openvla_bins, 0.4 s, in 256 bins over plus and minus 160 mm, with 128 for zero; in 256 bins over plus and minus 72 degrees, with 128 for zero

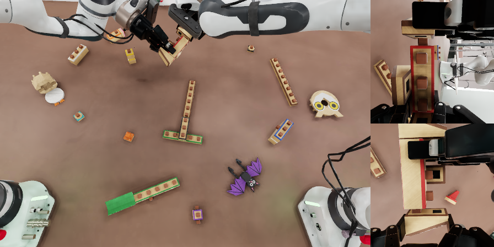R 1 -356 792, -26 14 96, -77 -62 -12, 64. L -54 -269 768, 78 62 12, 25 -13 -96, 32. Camera 790, 3 -37 -93

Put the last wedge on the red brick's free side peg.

127 131 128 128 128 128 68 128 128 128 128 128 128 0
